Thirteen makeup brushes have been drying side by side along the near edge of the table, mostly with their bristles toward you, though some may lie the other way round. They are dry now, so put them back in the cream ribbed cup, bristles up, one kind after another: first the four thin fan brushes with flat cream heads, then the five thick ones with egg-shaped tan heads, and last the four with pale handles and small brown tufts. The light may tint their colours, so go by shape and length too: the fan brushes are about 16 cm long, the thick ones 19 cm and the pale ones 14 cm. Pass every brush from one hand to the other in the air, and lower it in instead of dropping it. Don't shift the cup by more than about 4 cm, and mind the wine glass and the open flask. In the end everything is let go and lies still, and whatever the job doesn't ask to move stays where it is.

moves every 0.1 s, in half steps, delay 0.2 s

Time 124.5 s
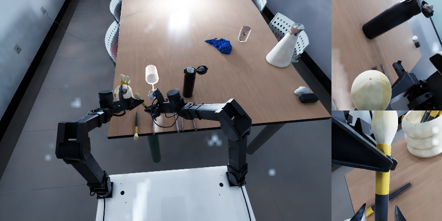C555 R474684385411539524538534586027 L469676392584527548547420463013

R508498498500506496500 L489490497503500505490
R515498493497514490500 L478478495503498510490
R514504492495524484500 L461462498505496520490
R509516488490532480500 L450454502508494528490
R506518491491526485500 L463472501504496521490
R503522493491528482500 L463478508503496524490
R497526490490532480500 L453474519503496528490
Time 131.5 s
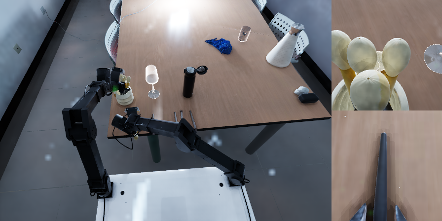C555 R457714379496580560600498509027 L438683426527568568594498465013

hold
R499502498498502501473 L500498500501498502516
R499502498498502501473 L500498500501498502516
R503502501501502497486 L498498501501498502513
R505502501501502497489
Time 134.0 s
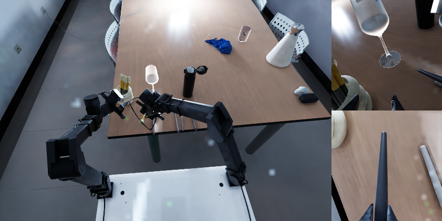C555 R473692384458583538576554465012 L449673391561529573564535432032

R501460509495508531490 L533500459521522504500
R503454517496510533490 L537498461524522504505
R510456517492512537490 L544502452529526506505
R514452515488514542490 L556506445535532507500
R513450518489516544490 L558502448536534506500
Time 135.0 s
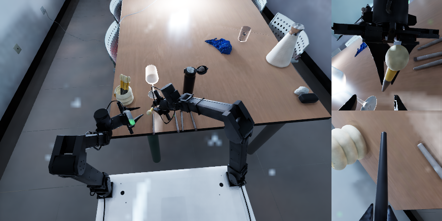C555 R482686388435567535540570440012 L471675375586506551533568435036

R488472503505498509490 L534502514508510502500
R489472505505498509490 L525502515508506502500
R490472503507498507490 L520504514505504501500
R490474503507498507490 L518504510504504502500
R494484501505498504490 L515504509
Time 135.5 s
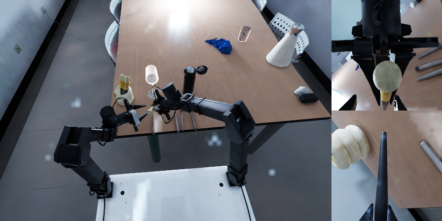C555 R482684388433566535539571441012 L477674377589503546529574439036

R496494500 L515506509503502501500
L514508508
L514504508503502501500
L510502508
L504504507
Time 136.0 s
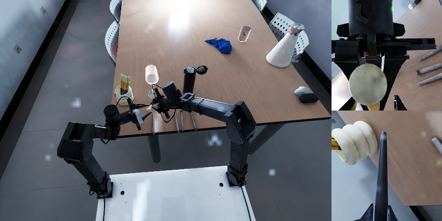C555 R481682389432563536537573443012 L481674379590502544527575440036

L500504504
L499504503
L501504502
L501506502
L501504502
hold
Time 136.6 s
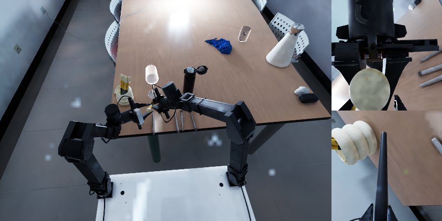C555 R481682388432564536538573443012 L481675379590503543527576440036

hold
hold
L500500500498500501463
L500502500498500501463
L500502500500500500477
L499500498500500500488
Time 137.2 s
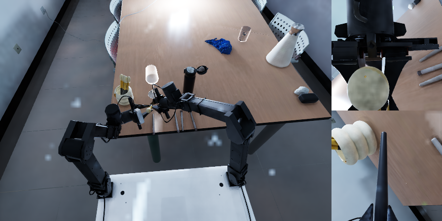C555 R481682388432564536538573443012 L481675380590503544527576440018

L499500498500500500488
L499500498500500500488
R500500500499500503516
R500498500501500502516
R501498502500502500513
hold
R503502501
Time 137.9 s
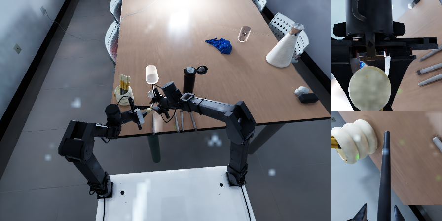C555 R480682388431563536538573443026 L481675380590503544526575440013

hold
hold
R510496497501496495500 L490492499495496499490
R516492495505492490500 L480484498489490497490
R530494491509486480500 L463474504478480495490
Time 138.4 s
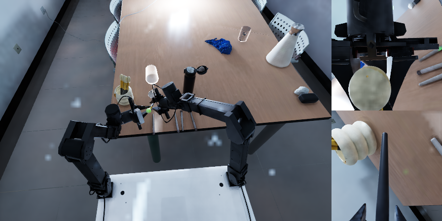C555 R481682388432564535538572442027 L481674379590503544527575440013

R542496488512482474500 L449472512469474495490
R554508488512480469500 L440472525465470496490
R557512489512478467500 L442474528464470494490
R558516491512478467500 L442476535464470494490
R558518491514476468500 L442476540464470494490
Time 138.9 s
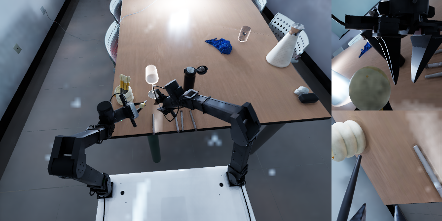C555 R490681386440574532558567454027 L470666382581510558541562433013

R559520492512478469500 L442476547464470494490
R560526491512478469500 L441478550465470493490
R541520494508484479500 L463490532475480494490
R541520494508484479500 L464494534475482494490
R548522494509484476500 L457488545474478495490
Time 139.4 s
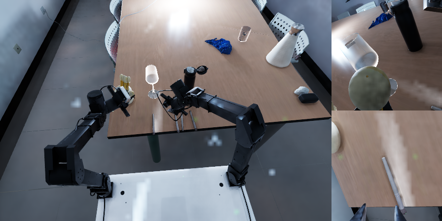C555 R502685384452582531577556470027 L458660392567522571557545432013

R541520494506486480500 L463486539479480496490
R544520495508486479500 L463490539478480495490
R548524494509484476500 L457490549474478495490
R541520494506486480500 L462490542479482496490
R545522496507486477500 L464494541476480496490
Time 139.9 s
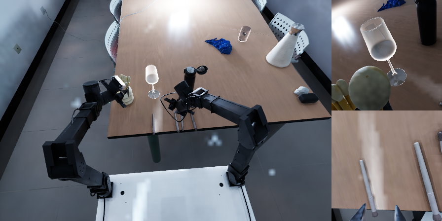C555 R511688383462587531588545482027 L450656402557533575568532434013

R552526494508482474500 L460492550473476493490
R542522496506486480500 L467494539479480496490
R545522496508486479500 L467498539476480496490
R553526496510482475500 L463496551473476493490
R562532495512480469500 L458498561468470494490
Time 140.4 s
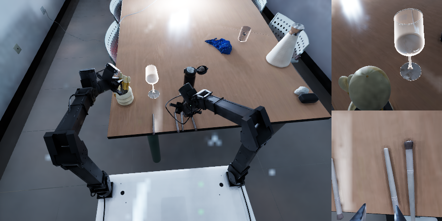C555 R520692383471590533594533493027 L443653410548543577577521440013

R560530499510480470500 L463504555468472494490
R539520499508486479500 L479510534476480496490
R533516501507488484500 L486514527479482496490
R533516501507488484500 L490510530482484497490
R532518499507488484500 L492510529484484496490
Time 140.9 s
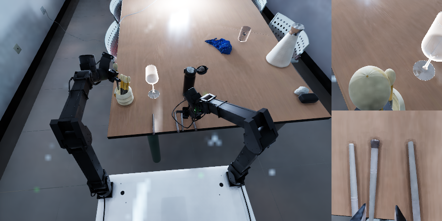C555 R532698382484592536599514508027 L435653423534558574588507453013

R528516499506490487500 L493512523484486496490
R519510500504494491500 L493508516489490497490
R517508501502496492500 L497510511492492498490
R516508500502496492500 L500510512493492500490
R519510500502494492500 L501510513493492500490
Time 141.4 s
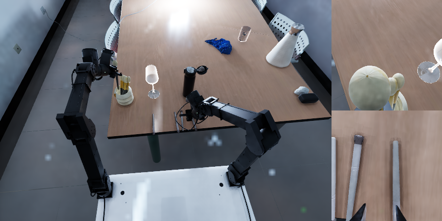C555 R536700381489592539599506514027 L434655428530564571592502460013

R518510499504494491500 L501512513492492498490
R518510499504494491500 L499512514492492498490
R513508499503496493500 L499508510495494499490
R507506500 L498504504
R505504501
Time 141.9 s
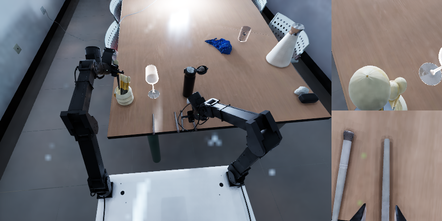C555 R540702381492591540598500518027 L434657431526568569594499465013

R504504500
R504504500
R504504500
R504502500
R502502499
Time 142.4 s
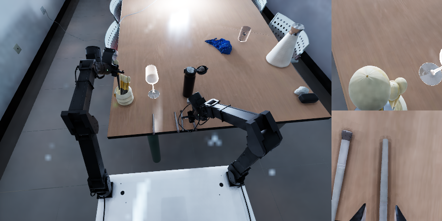C555 R540702381493591541598500518027 L434657431526568569594499465013

hold
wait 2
R499508503 L499516498
R497516507 L498532497
R494528513 L497550495
R493534516 L494552494
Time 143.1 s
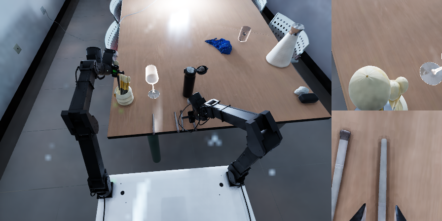C555 R540703382493591541598499518027 L434662431526569567594498466013

R495534515 L493548497507500500490
R497528514 L492540498507500500490
R497518511 L496522500507502500490
R496514509 L497516499506502499490
R497514507 L499514498
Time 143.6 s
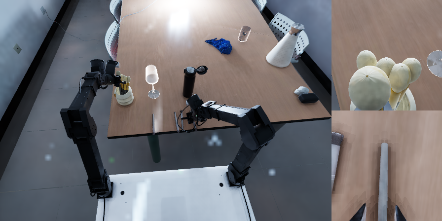C555 R540710385493591541598499518027 L433676429525570567594498467013

R499514505 L499514498
R498512504 L499508498
R498510504 L500502500
R497508502 L500502500
R499508503 L500502500
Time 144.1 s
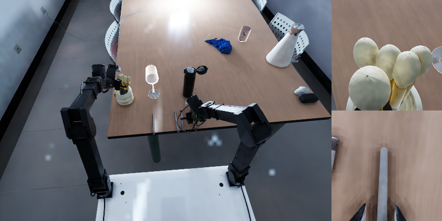C555 R539712386493591541598499518027 L433681428526569567594497467013

R499510503 L499504498
R498510501 L499504498
R497506499
R497504499 L502492499
R497504499 L502490499
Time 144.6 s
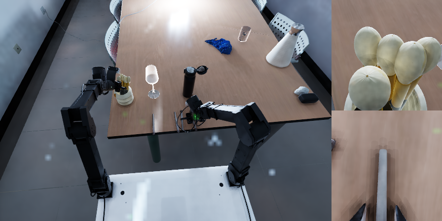C555 R539714387494591541598499518027 L432684428526569567594497467013

L503490501
L503490501
L502490499
L502492499
L500494500
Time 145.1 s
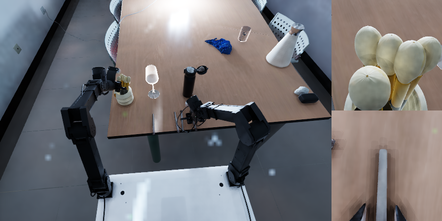C555 R539714387494591541598499518027 L432683428526569568594497467013

hold
hold
hold
R499500498498500501473 L500500500498500501517
R500500500498500501473 L500500500498500501517
R503500501499500498486 L500500500500500500513
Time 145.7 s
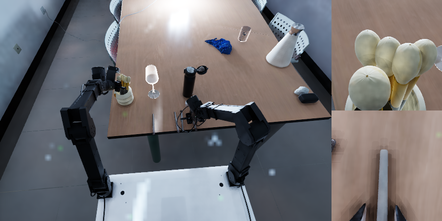C555 R539714387493591541598500518021 L432683428527568569594498466014

R504500500499502498492
R504500500499502498492
R504500500499502498492
hold
R500484500498504504492 L498492489505504501500
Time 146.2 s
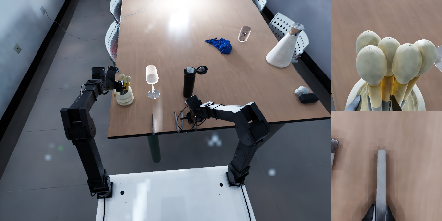C555 R539714387492591540598500519009 L432682428527568568594498466028

R496468500495506508492 L495482480511510503500
R477446500489510521492 L496468463521520504500
R459430502486514532492 L499458452529526506500
R448434499483518538492 L509460445532530506500
R443444495481520538492 L516466446535530507500
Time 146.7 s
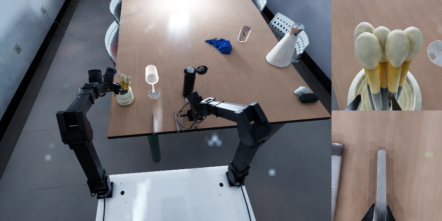C555 R537708387489593536599507514009 L432679422531563571591502459028

R436452495481520538492 L526474442534530505500
R432458497481518538492 L530478442534530505500
R432464497479518539492 L535482441534530505500
R428464497479518539492 L539488441535530507500
R426464498481518538492 L545492440534530505500
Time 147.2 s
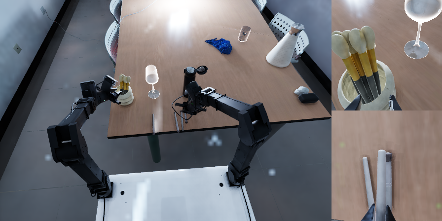C555 R524696388467591526593536493009 L437673406548544576578518440028

R425466499481518538492 L548494440534530505500
R448476499488512526492 L532494464524520504500
R447474502489512528492 L532498464521518504505
R438470502486514532492 L542504453524520504505
R445474503491510527492 L535502462518518503500
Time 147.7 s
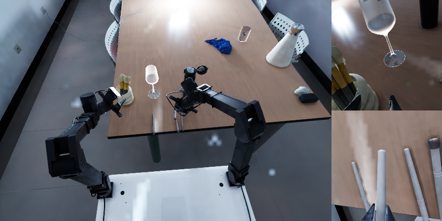C555 R513692387452586520583551477009 L444672394560531574566533433029

R443474502489512528492 L535498462523520503500
R434470503486514532492 L542502453526522505500
R443472502491510527492 L535504465519518505500
R440472501492510529492 L537500465521520504500
R432470504488514533492 L545504459525522503500
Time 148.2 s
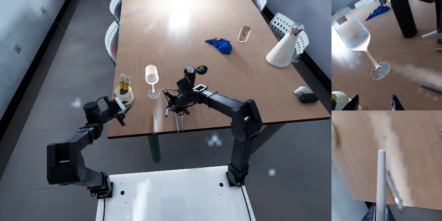C555 R500688387438577518567563461009 L455673383571520567553548430032

R420468504484516540492 L558506453531528505500
R417468502483516541492 L559502459534528505500
R428470502484514535492 L561502481532528506500
R442472500487512529492 L561502500528526504500
R463478501494506520492 L540500508518516503500
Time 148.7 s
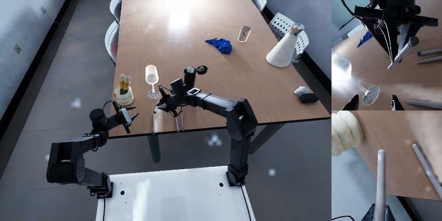C555 R485685389425563520545571446009 L467674374583508555537565433032

R479484501498502513492 L532498511515510502500
R489486497501498506492 L532500514511508503500
R492488498501498506492 L531504516508506502500
R493488497501498506492 L524504516505504501500
R493488497503498505492 L516504514
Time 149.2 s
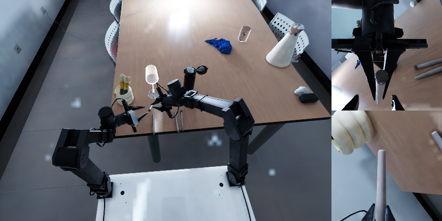C555 R481683389422559521538572441009 L476674376589504546529573438032

R493490497 L512504512503500501500
R495490499 L512504512503500501500
R497492499 L514504512
R500494500 L514504512503500501500
R500494500 L513504511
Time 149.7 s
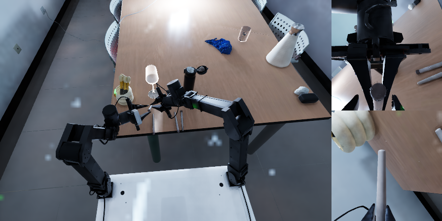C555 R481683389421557520537572442009 L479674378590503544527575439032

L507504507
L501504506
L499506505
L499504505
L499504505
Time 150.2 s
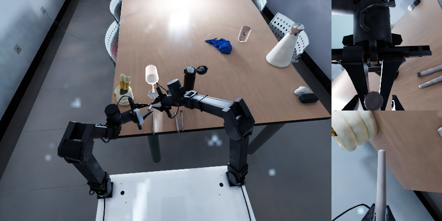C555 R480682389420557521537573442009 L482674379590502543526576440032

L500504504
L500504504
L499504503
hold
hold
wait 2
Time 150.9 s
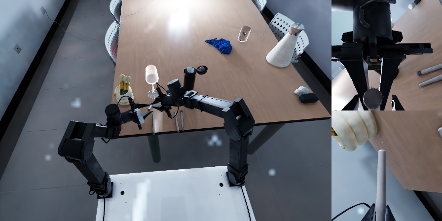C555 R480682389420557521537573442009 L481675379590503544527576440032

L500500500500502500468
L500500500500502500467
L502500499500502500481
L501500497500502500491
L501500497500502500491
L502500499500502500491
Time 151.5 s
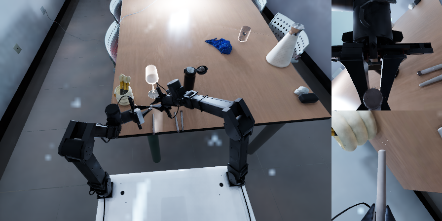C555 R480682389420557521537573442009 L481675380590503544527576440010

R500500500500500500516
R500500500500498500516
R500500500500498500513
hold
hold
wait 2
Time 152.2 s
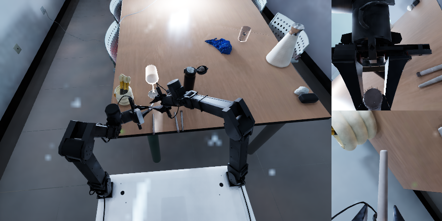C555 R480682388420556520537573443024 L482675379591503542526576440010

R508500498500498493500 L487492501493492500491
R516496495504496488500 L476484498487488498491
R531500493511492477500 L457472503478480495491
R541500491515488467500 L444468508471472492491
R549510489518486464500 L439468519466468490491
R552516489517486462500 L440472525463470490491
R552522489517486462500 L439474535463470490491
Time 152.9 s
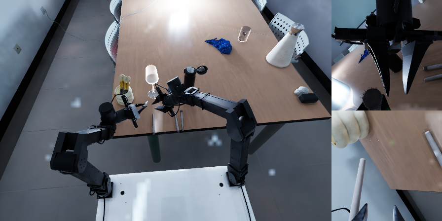C555 R485681386427566518552570451024 L474668381584506554537567436010

R552522489517486462500 L440474539465470489491
R552524489518486464500 L440478544466470490491
R550526490516488465500 L442480547466470490491
R535518495511492477500 L462488530477480493491
R535522493510492475500 L463490532477482493491
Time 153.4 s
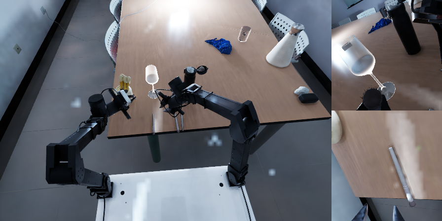C555 R496685384445581520574558466024 L460662390569517570557547432010

R539524490513490471500 L456488543474478492491
R534522491510492475500 L462488537480480494491
R538524493510492475500 L462492537477480493491
R542526493513490471500 L458490547473478491491
R535520493510492475500 L464490536480480494491
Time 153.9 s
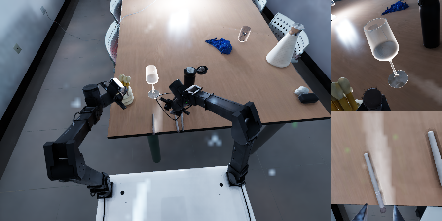C555 R504689382460588524586545478024 L450658400558528576570531436010

R537522492512490474500 L466496537477480493491
R544528492514490468500 L462494549474476492491
R551534492517488462500 L457496559469470491491
R550532490516488465500 L463502555469470491491
R536520494512492474500 L476506533477480493491
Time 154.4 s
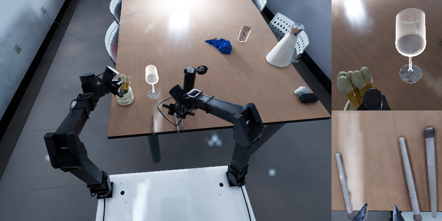C555 R513695380477593530596527490024 L441656412545541580582516446010

R531516497511494479500 L484510528481482493491
R529516498511494479500 L490508530484484493491
R531518497511494479500 L491508531485484495491
R526514501510494482500 L494506525485486495491
R517508501507498489500 L497502514491490496491
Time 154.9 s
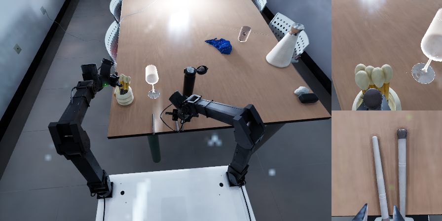C555 R519699378489593535599512498024 L436658420535551579590506456010

R514506501505498490500 L499504510493494497491
R514508501505498490500 L500504512495494499491
R519508500507498489500 L501506513495494499491
R519508500507500489500 L503506512493492497491
R517508501507500489500 L501504513493492497491
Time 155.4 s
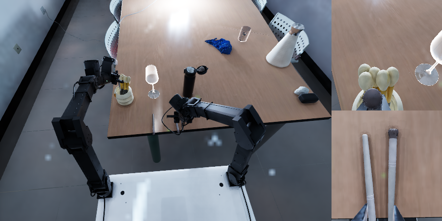C555 R522701378495592538600504503024 L436660424531557577593501462010

R514506501506500491500 L502502511496494498491
R510504501503500493500 L500500504
R508500502
R507500503 L498494501
R508500502 L498494501
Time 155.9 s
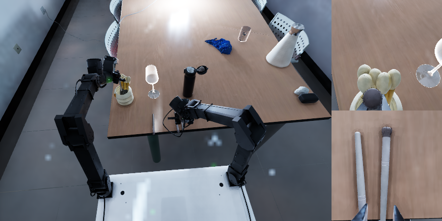C555 R523702378498592540600501504024 L436662426529559576594499466010

R508500502 L501494502
R507502500 L501496502
R504502500
hold
hold
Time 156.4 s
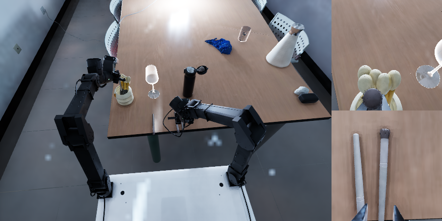C555 R524702378499591541600499504024 L436661426528559576594499466010

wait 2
R499508503 L499514498
R499516505 L500530496
R497528511500502500500 L502554492
R498534515 L501560490
R496532516 L502556492
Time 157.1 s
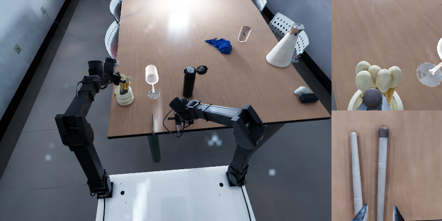C555 R524704378500591540600499503024 L436666425528560575594498466010

R496526516 L501546495
R496518512 L500528496
R497514511 L501520497
R498512508 L502520496
R498514508 L501518497
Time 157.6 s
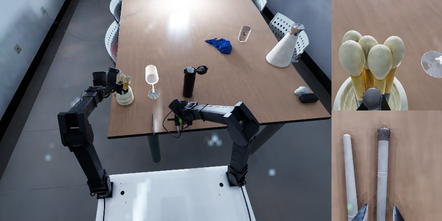C555 R524710380500591541600498503024 L436679423528560575594498466010

R497512507 L501516497
R496508505 L501514497
R496508505 L502516496
R498508504 L502516496
R498508504 L501516497
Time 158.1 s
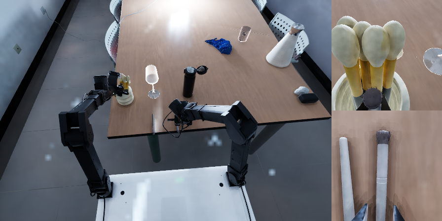C555 R524713382500591541600498503024 L436684422528559576594499466010

R498508504 L501516497
R498506504 L502512499
R497504502 L502506499
R497502502
R496502500
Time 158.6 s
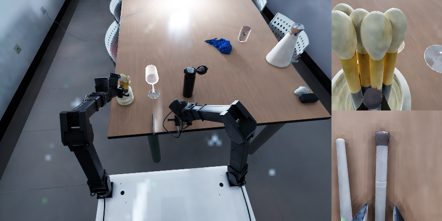C555 R524714382501591541600498503024 L436686422528559576594499466010

R496502500
hold
hold
hold
hold
hold
